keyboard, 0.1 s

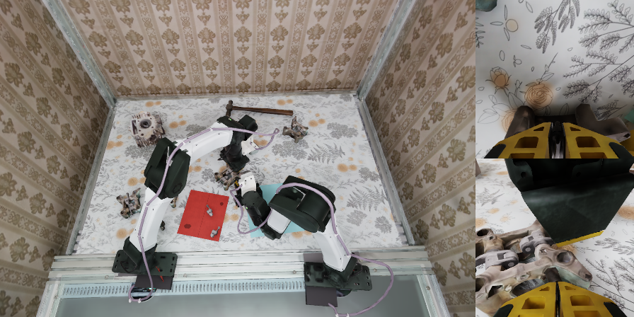R -15 910 454, -37 31 88, 92 1 38, 0. L -31 900 512, 3 100 2, 65 -1 -76, 6. Camera 946, -2 85 52, 100 3 0

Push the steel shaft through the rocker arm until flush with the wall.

L> x6
